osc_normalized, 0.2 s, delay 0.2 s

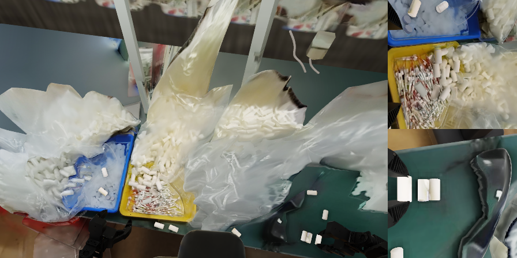R 195 -475 48, 15 34 -93, 92 -39 1, 33. L 270 328 116, 79 -23 -56, -29 -96 -2, 94. Camera 22 35 1252, 49 1 -87, 2 -100 0

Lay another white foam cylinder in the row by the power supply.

[0.008, 0.015, -0.046, 0.000, 0.000, 0.000, 0.34, 0.000, 0.000, 0.000, 0.000, 0.000, 0.000, -1.00]
